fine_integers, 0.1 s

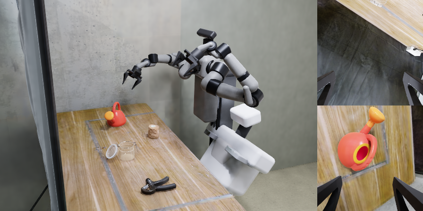R 405 -272 246, 59 21 -78, 81 -21 55, 67. L 277 245 459, 80 -2 -60, -29 86 -41, 89. Camera 942 1686 845, -34 -88 -34, -93 36 0
40487,-27179,24591,20882,18058,9061,6697,27719,24532,45945,-5737,21508,-3099,8890

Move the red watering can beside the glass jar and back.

42300,-27427,22382,22441,17007,9768,6255,27719,24532,45945,-5737,21508,-3099,8950
